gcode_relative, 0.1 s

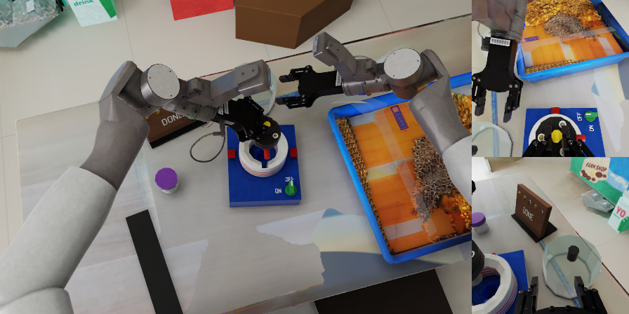R 589 -226 139, 41 75 -52, 88 -48 -1, 49. L 490 -147 206, -21 -74 -64, -96 28 -1, 13. Camera 160 26 985, 34 -11 -93, -31 -95 0

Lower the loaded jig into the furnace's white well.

T1 G91 G1 X5.9 Y2.5 Z-0.5 A-0.5 B0.1 C-0.5 S49.5
T2 G91 G1 X-0.3 Y0.3 Z-3.4 A0.1 B0.1 C0.0 S0.0
